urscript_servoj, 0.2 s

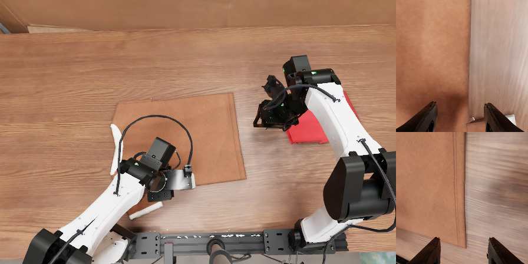R joints 5 103 81 -70 -23 1, 325 -156 127, -3 38 -92, 6 -92 -38, 36. L joints -29 73 35 -44 7 55, 167 129 44, 4 -18 -98, -99 -10 -2, 40. Camera 35 36 906, 33 0 -94, -2 -100 0
servoj([0.0853, 1.8017, 1.4223, -1.2251, -0.4097, 0.0155]) # right
rq_move(155) # right
servoj([-0.5129, 1.2762, 0.6023, -0.7675, 0.1294, 0.9592]) # left
rq_move(143) # left

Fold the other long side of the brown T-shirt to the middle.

rq_move(154) # right
servoj([-0.5190, 1.3507, 0.5620, -0.6899, 0.1269, 0.9461]) # left
rq_move(139) # left
